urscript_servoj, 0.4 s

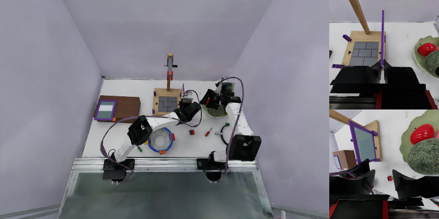R joints -5 83 72 -41 -22 18, 359 -263 200, 59 32 -74, -10 -88 -46, 60. L joints -62 129 105 -12 -54 -31, 388 -130 147, 93 -3 -36, -2 -100 1, 6. Camera -132 25 973, 50 -2 -87, -1 -100 2
servoj([-0.0914, 1.4466, 1.2509, -0.7128, -0.3871, 0.3072]) # right
rq_move(90) # right
servoj([-1.0741, 2.2576, 1.8304, -0.2051, -0.9419, -0.5387]) # left
rq_move(238) # left

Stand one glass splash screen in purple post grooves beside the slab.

rq_move(88) # right
servoj([-1.0708, 2.2863, 1.7789, -0.1326, -0.9207, -0.5382]) # left
rq_move(255) # left
